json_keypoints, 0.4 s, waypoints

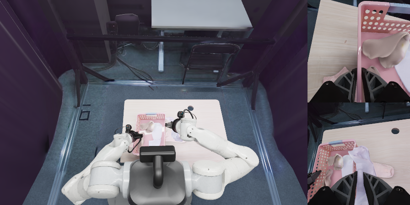R 345 -121 316, 49 15 -86, 0 -99 -17, 9. L 368 115 123, 55 -30 -78, -8 -95 31, 6. Camera -119 32 1367, 51 -3 -86, -1 -100 3
{"right": {"points": [286.4, -139.0, 419.6, 344.7, -107.0, 318.7, 344.8, -135.5, 313.8]}, "left": {"points": [301.9, 150.7, 217.3, 366.6, 102.7, 127.4, 368.6, 127.1, 119.5]}}

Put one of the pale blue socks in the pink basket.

{"right": {"points": [287.0, -111.2, 423.8, 347.9, -86.9, 322.8, 347.0, -106.6, 319.5]}, "left": {"points": [301.9, 150.8, 217.3, 366.8, 105.5, 126.6, 368.4, 124.5, 120.4]}}
